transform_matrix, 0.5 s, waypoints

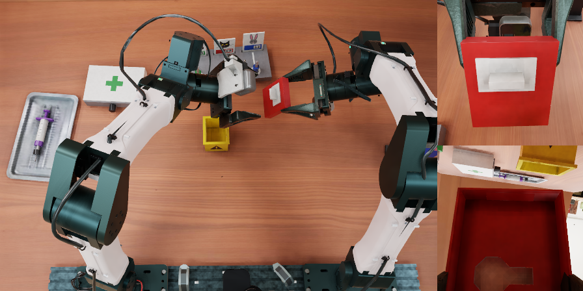R 380 -110 164, 0 94 -34, -99 -4 -11, 68. L 379 -41 167, 7 -90 -42, -99 -3 -10, 95. Camera 22 29 897, 32 1 -95, -1 -100 -1
right matrix: 0.115 -0.993 -0.002 0.380 -0.334 -0.041 0.942 -0.110 -0.936 -0.108 -0.336 0.164; gripper: 0.068
left matrix: -0.080 -0.994 0.071 0.379 -0.428 -0.030 -0.903 -0.041 0.900 -0.103 -0.423 0.167; gripper: 0.095

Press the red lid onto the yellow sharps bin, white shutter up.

right matrix: 0.106 -0.994 -0.001 0.380 -0.335 -0.037 0.941 -0.110 -0.936 -0.099 -0.338 0.164; gripper: 0.057
left matrix: -0.080 -0.994 0.077 0.377 -0.432 -0.035 -0.901 -0.065 0.898 -0.105 -0.426 0.157; gripper: 0.096
